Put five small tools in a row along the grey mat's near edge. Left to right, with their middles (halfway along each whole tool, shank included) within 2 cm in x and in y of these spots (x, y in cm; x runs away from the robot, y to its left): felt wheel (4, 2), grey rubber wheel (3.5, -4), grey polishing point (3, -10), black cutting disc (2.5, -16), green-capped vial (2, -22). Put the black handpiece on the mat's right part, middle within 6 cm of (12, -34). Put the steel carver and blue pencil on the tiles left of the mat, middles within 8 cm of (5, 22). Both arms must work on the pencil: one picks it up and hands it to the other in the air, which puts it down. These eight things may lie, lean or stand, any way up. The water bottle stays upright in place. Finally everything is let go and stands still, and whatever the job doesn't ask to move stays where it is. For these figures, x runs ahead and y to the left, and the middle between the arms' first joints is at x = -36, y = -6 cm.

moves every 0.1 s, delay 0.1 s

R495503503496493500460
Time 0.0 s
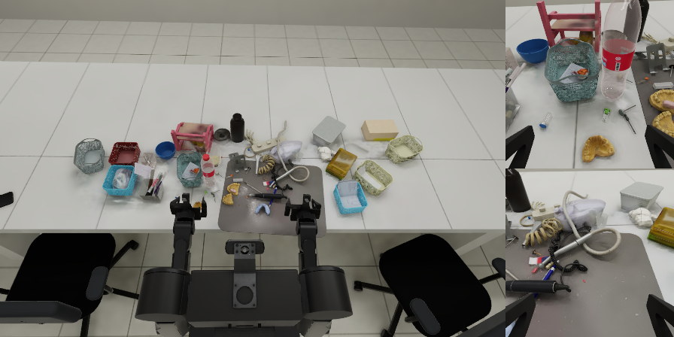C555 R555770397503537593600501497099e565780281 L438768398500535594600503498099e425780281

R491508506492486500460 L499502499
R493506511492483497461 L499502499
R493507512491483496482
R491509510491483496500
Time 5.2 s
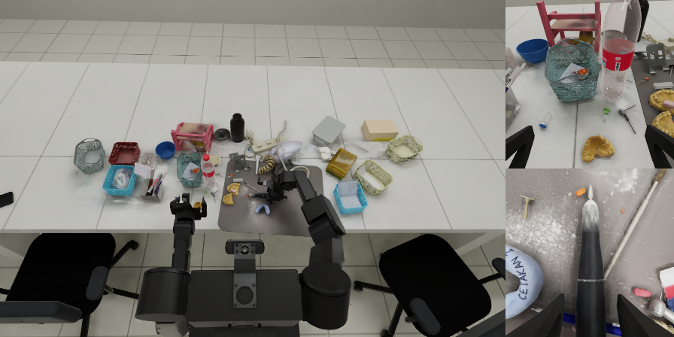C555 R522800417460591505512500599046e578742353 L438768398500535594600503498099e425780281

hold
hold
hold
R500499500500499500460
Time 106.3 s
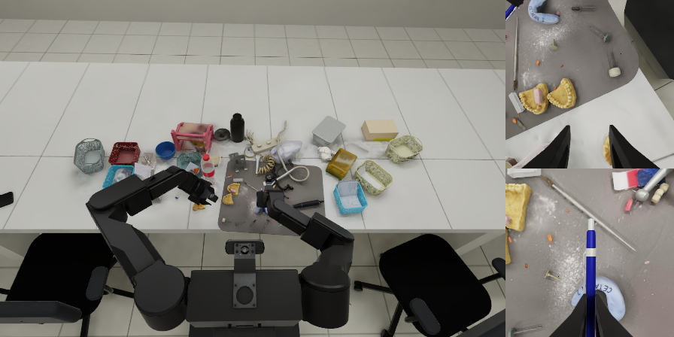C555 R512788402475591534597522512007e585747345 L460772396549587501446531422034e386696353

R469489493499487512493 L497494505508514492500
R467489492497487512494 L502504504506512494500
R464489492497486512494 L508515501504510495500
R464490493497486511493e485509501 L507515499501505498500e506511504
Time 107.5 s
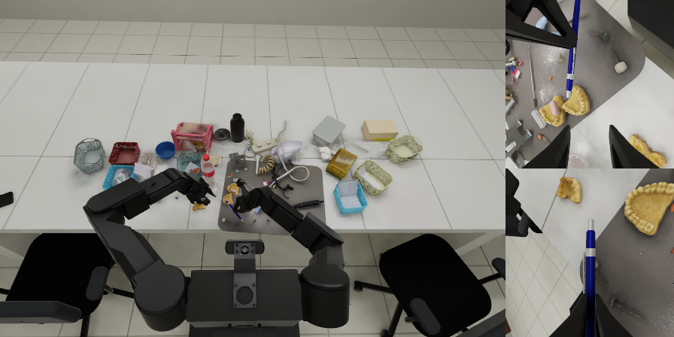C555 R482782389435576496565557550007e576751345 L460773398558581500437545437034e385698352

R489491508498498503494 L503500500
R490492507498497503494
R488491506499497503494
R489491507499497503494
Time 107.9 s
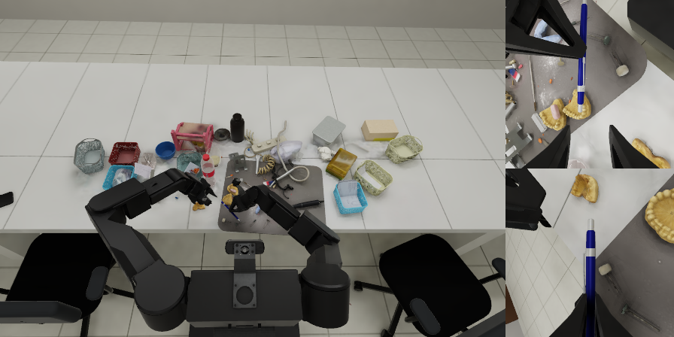C555 R478781388433574489559561552007e573750348 L461774398558581500437545437034e386699353

R490492506498497503493e494490512
R490493507498498503493e494489512
R491493507500497501493
R493495505
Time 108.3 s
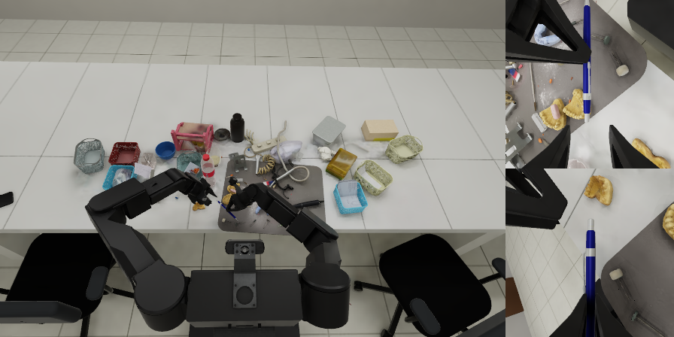C555 R475779388431571485555565553007e572749349 L461774398558581500437545437034e386699353

R494496504
R495495505
R496495505
R496495505
R496495506
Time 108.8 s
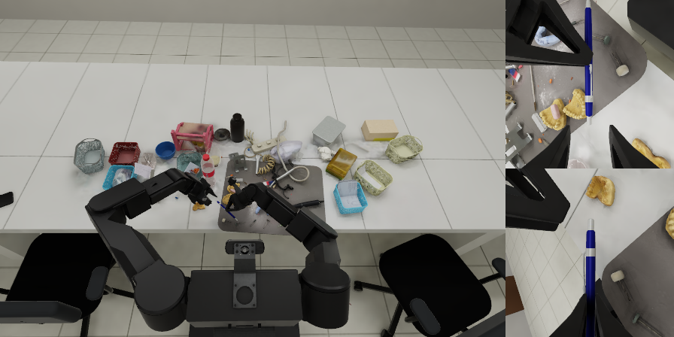C555 R475779388431571484554565554007e571748350 L461774398558581500437545437034e386699353

R497496505
R498498503
hold
hold
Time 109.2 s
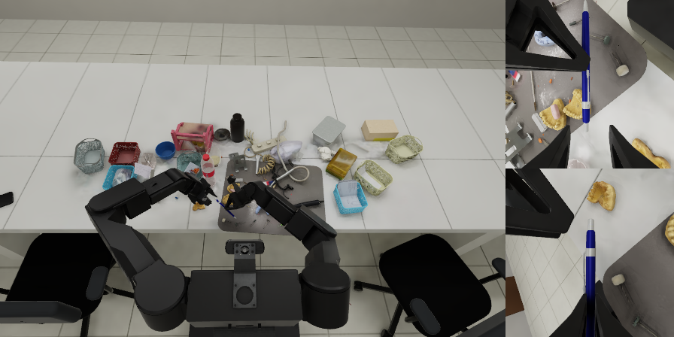C555 R474778389431571484554565554007e571748351 L461774398558581500437545437034e386699353

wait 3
L504505501
L508509501
L510512500
L510512497
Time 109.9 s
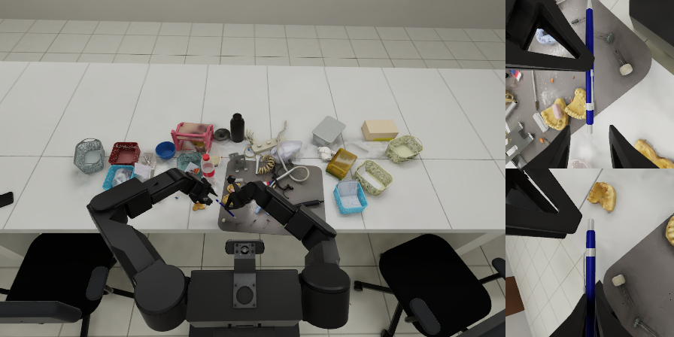C555 R474778390431570484554565554007e570748351 L463775399559581500437546437034e387699353

L506510498
L505509499
L506509499
L507510499
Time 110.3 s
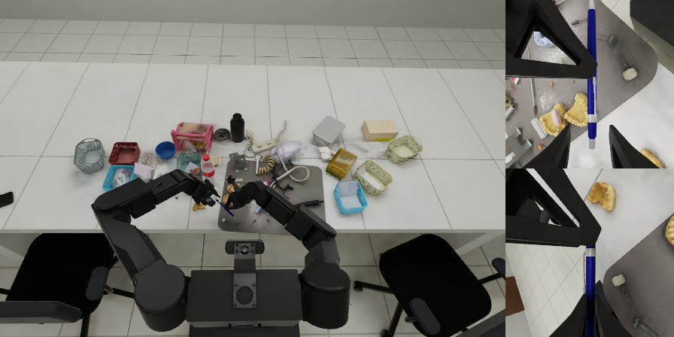C555 R474778390431570484554565554007e570748351 L465777399559581500437546437034e389701355

L506509498
L503507497
L500505498
L500504498
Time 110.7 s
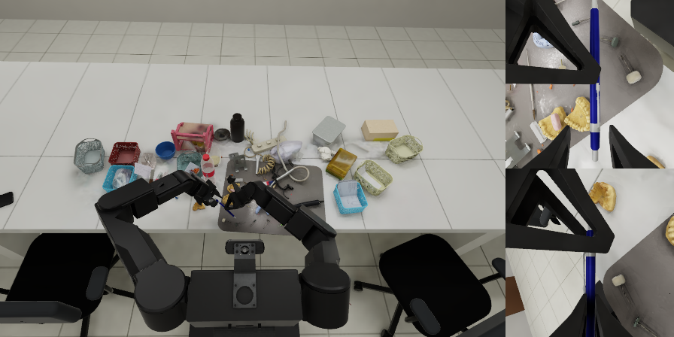C555 R474778390431570484554565554007e570748351 L467779399559581500437546437034e390703356

L500504498
L500504497
L500503497
L500502498
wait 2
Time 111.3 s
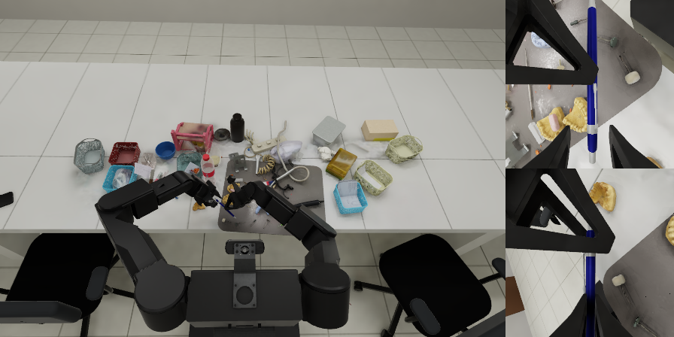C555 R474778390431570484554565554007e570748351 L467780399559581500437545437034e390703356

L501501499500500500466
L501501499500500500466
L501500499500501500479
L501499500500501500493
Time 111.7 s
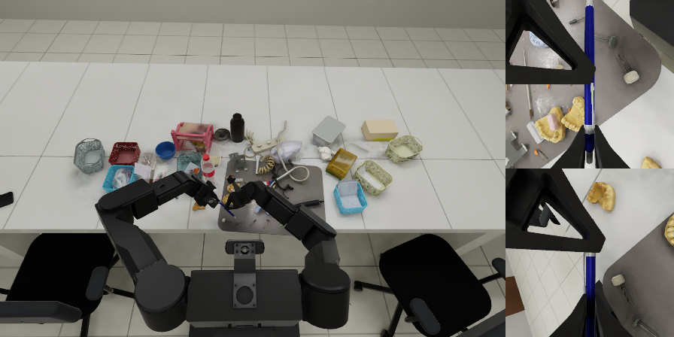C555 R474778390431571484554565554007e570748351 L467780399558581500437545437007e390703356

L501499500500500500493
L501499500500500500493
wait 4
R500500499500500500530
R500500499500500500530
R500500499500500500524
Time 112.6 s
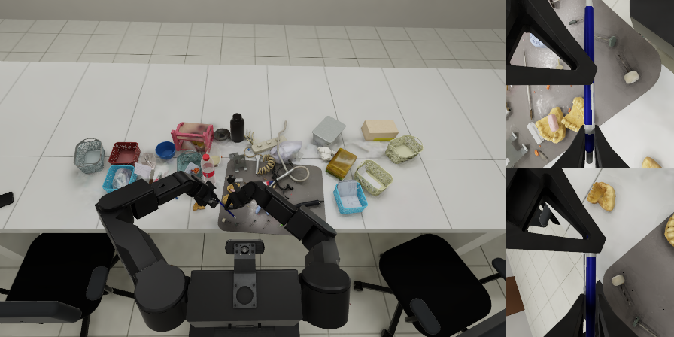C555 R474778390431571484554565554030e570748351 L467780399558581500436545438007e390703356

R500500499500500500505
hold
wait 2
R510491501
R521482503 L498500500
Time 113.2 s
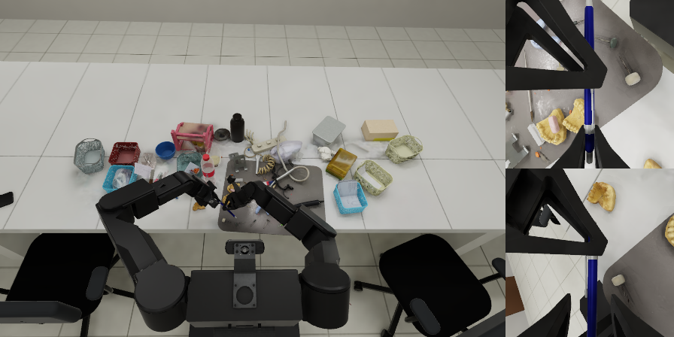C555 R474778389431570483554565554035e571747351 L467780399558581499436545438007e390703356

R534480509503501499500 L498500500
R542481517507502497500 L498500500
R530486513506501497500e526479503 L498500501
R523498518509500496500e518479507 L487503500498496502493
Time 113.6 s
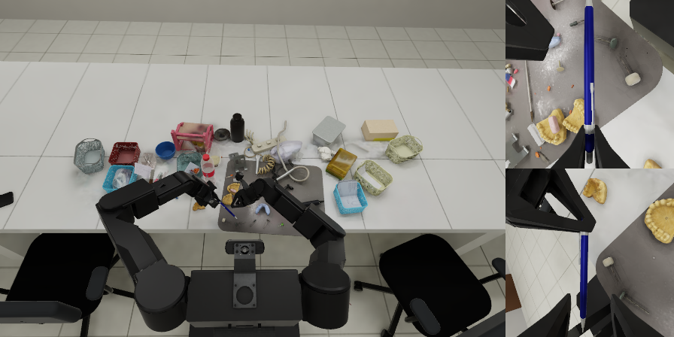C555 R485772392432572486555562556035e579744351 L467780399558581499436545437007e390703356

R524510524512499492500 L476507498496492504493
R524514522509501492500 L475506499497492504493
R528517526509502492500 L464507501496489505493
R529517530513501491500 L459509500493486506493
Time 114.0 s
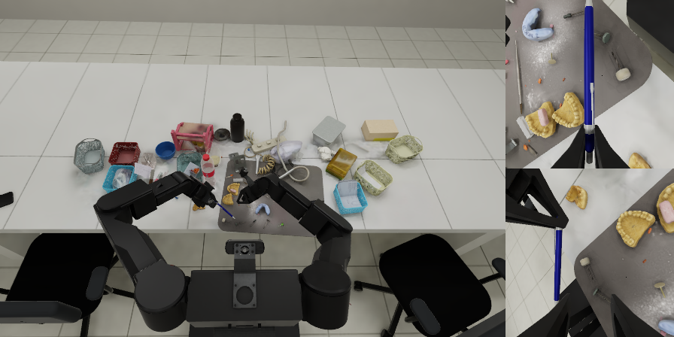C555 R490774397437577494556551566035e583739352 L463781398555584500439540431007e389703355

R526514526508502492500 L465508501495489505493
R527514525508502493500 L463509503496488504493
R528515529512501492500 L461509501494486505493
R527514524509502493500 L464509501495488504493
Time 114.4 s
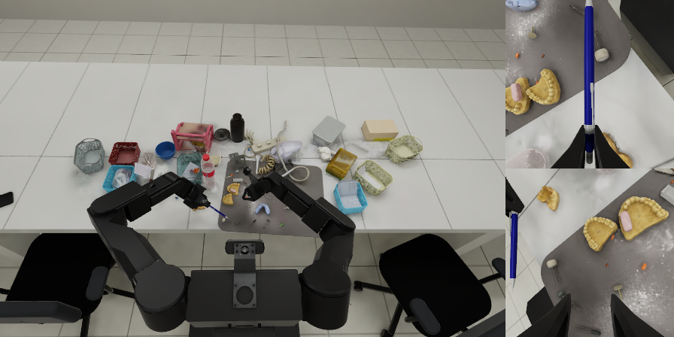C555 R496778405443582506558535574035e585736353 L453784397549587499446530421007e385702352

R529513526509502493500 L461509503495487504493
R530515528513500492500 L459510501493485504493
R528513524509501494500 L463508502494487503493
R529515525508502494500 L460509501494487503493
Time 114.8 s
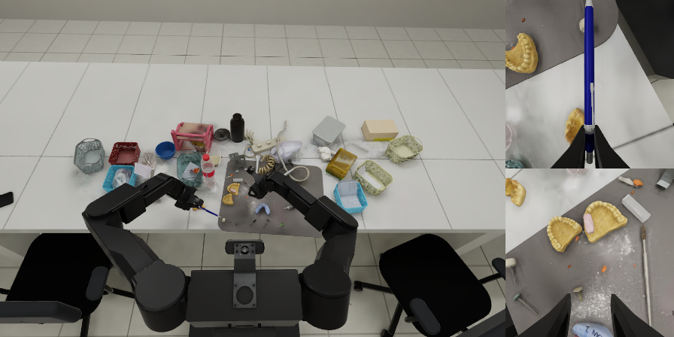C555 R503783413449584518558518579035e586734354 L442787396545589498457520412007e382703349

R529518529512501493500 L459509500493485504493
R526515524509501494500 L463509500494488504493e491507489
R519518518504502495500 L461512501494488503493e491508489
R513519517503502496500 L464512501494487502493
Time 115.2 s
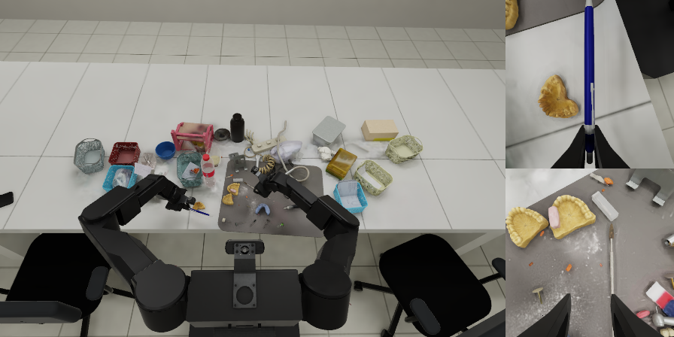C555 R509788421453583530558504582035e587733354 L430791395541591495470509405007e380704346

R510519515502502496500 L465511500494487502493
R504511509 L471513500496490502493
R504504506 L476516499498493502493
R506501505 L481517498498494501493
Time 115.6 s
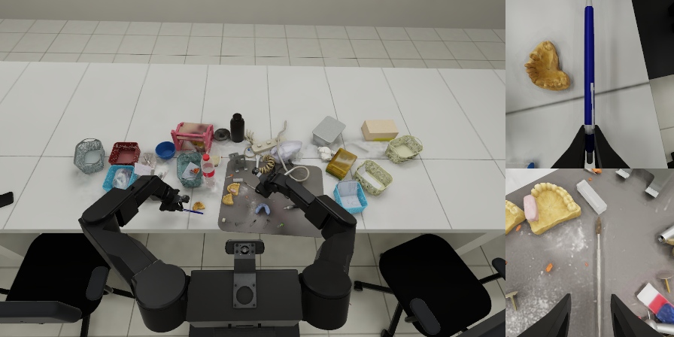C555 R510793424455584531558501581035e585733355 L423794396540591494480503402007e380706346

R506501505 L484515497498495501493
R505501505 L486512498498497502493
R506501505 L491511498
R504500504 L494512498
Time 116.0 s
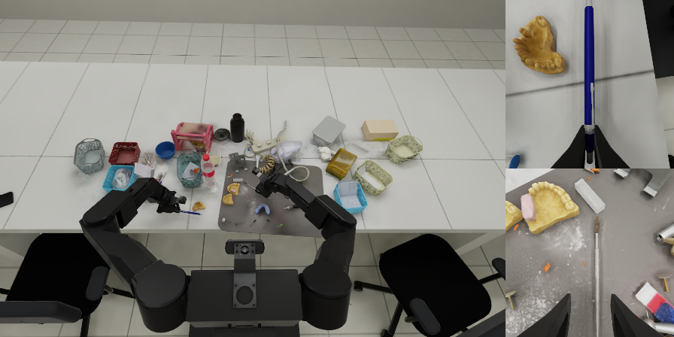C555 R511793424456584531559501581035e585733355 L419798395540591495484501401007e380707345

R502500502 L496513498
L498514497
L500512499
L504509499
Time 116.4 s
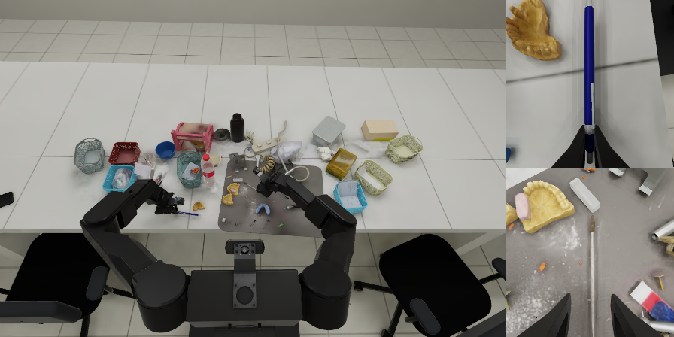C555 R512793425456584532559500581035e585733355 L416801395540592495485501401007e380708345

L504507499
L504506499
L504506498
L504506498
L504506498
